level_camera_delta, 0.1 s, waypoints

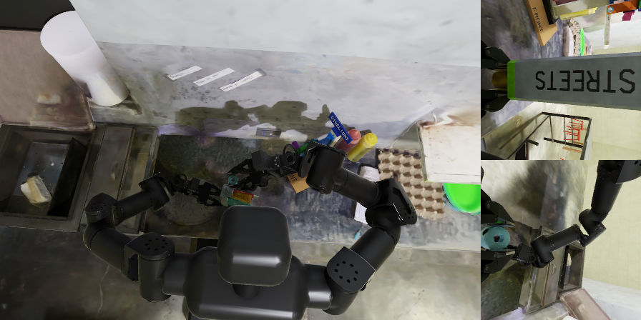R -15 886 254, -87 48 -12, -14 -1 99, 31. L -45 1164 244, 93 26 -26, -27 0 -96, 25. Camera 1284, 1 94 34, 100 -1 0

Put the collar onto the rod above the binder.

R492504496500498500469 L500500500500500500475
